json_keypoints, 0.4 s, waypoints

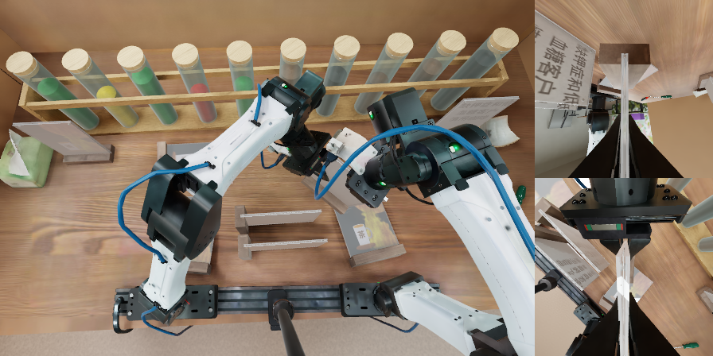R 232 -146 232, 16 20 -97, 78 -63 0, 6. L 268 -105 161, -39 -56 -73, 79 -62 5, 6. Camera 62 27 786, 31 -1 -95, -2 -100 0
{"right": {"points": [212.1, -169.5, 348.4, 221.5, -137.5, 232.3, 242.0, -154.0, 232.4]}, "left": {"points": [315.1, -37.9, 248.9, 278.0, -113.0, 162.0, 257.5, -97.0, 160.7]}}

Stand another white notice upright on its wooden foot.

{"right": {"points": [218.2, -171.3, 364.2, 220.0, -149.4, 245.8, 236.6, -160.6, 245.7]}, "left": {"points": [309.4, -38.6, 233.6, 263.0, -123.0, 161.3, 246.6, -111.7, 161.4]}}
